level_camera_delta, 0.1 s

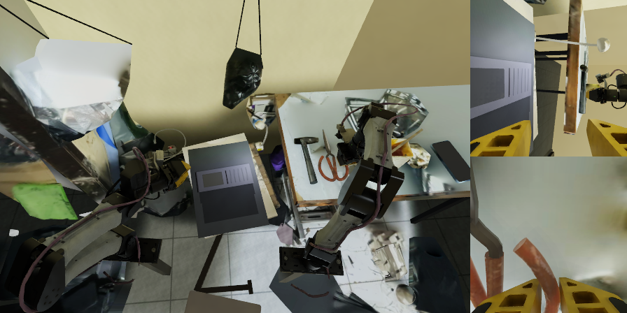R 400 811 449, -1 100 -2, 99 1 16, 12. L -156 803 408, 78 30 55, 30 -95 10, 41. Camera 947, 1 86 50, 100 -1 0

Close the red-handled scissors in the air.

R508509506501501499488 L510487489500508494501
